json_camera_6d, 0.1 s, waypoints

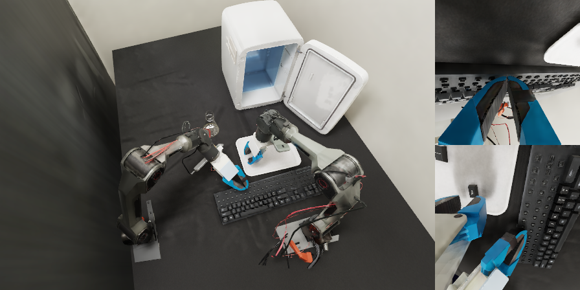R 137 52 1008, -1 45 89, 36 83 -42, 30. L 109 170 958, 58 68 45, 72 -68 11, 0. Camera 955, -2 -48 -88
{"right": {"position": [0.137, 0.052, 1.008], "rotation": [0.932, -0.318, 0.174, 0.362, 0.833, -0.417], "gripper": 0.030}, "left": {"position": [0.109, 0.170, 0.958], "rotation": [-0.384, -0.259, 0.886, 0.721, -0.684, 0.113], "gripper": 0.000}}

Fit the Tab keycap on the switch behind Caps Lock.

{"right": {"position": [0.145, 0.055, 1.018], "rotation": [0.933, -0.318, 0.170, 0.361, 0.825, -0.435], "gripper": 0.031}, "left": {"position": [0.106, 0.181, 0.976], "rotation": [-0.408, -0.271, 0.872, 0.734, -0.665, 0.137], "gripper": 0.000}}
